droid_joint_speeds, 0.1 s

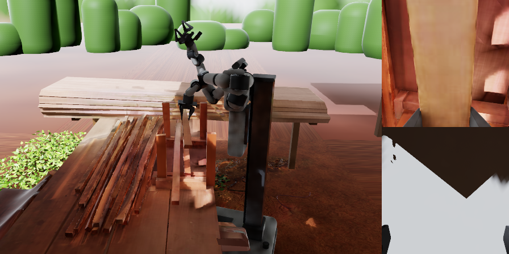R joints -35 20 7 -142 2 11 -6, 435 -105 730, 37 40 84, -16 -86 48, 89. L joints -111 94 -91 -149 24 67 -63, 278 231 271, 14 5 -99, -91 -38 -15, 34. Torso joints 539. Base. Camera -325 1854 853, 31 -89 -34, -94 -33 0

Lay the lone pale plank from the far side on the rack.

[0.00, 0.00, 0.00, 0.00, 0.00, 0.00, 0.00, 0.01, 0.00, -0.13, -0.78, 0.00, 0.48, -0.09, 1.14, 1.00, 0.000, 0.000, 0.000, 0.00]
